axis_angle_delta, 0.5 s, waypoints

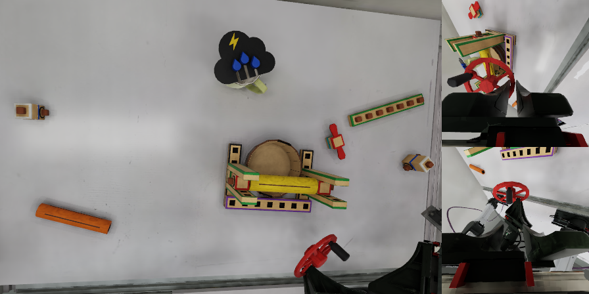R 199 -161 270, -4 64 -77, -24 -75 -61, 47. L 161 -91 155, 55 -14 -83, -83 -1 -55, 11. Camera 449 208 702, -5 -17 -98, 4 -99 16

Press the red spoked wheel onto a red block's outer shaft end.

right position: 1.0 0.1 -1.0; rotation: -0.64 -0.76 -0.13 2.5; gripper: 4.7
left position: 0.1 -1.8 0.9; rotation: 0.09 -0.56 -0.82 4.3; gripper: 0.0
